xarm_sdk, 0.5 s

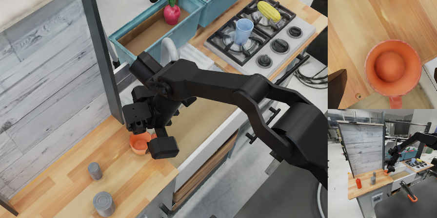R 536 86 173, 17 36 -92, 90 -43 -1, 79. Camera 223 315 966, 37 -34 -86, -68 -73 0
arm.set_servo_cartesian([536.2, 86.3, 173.2, -179.5, -23.5, 64.3])
arm.set_gripper_position(784)

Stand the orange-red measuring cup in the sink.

arm.set_servo_cartesian([542.5, 93.4, 146.1, -179.7, -23.4, 64.4])
arm.set_gripper_position(792)
